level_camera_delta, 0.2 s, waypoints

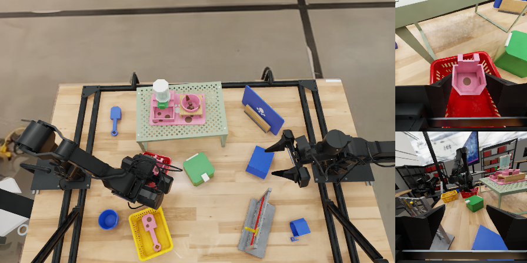R 222 847 291, -98 13 -14, -11 23 97, 80. L -166 969 313, 31 70 64, 90 0 -43, 54. Camera 1020, -1 90 43, 100 2 0

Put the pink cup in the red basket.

R500500500500500500500 L500500500500500500465
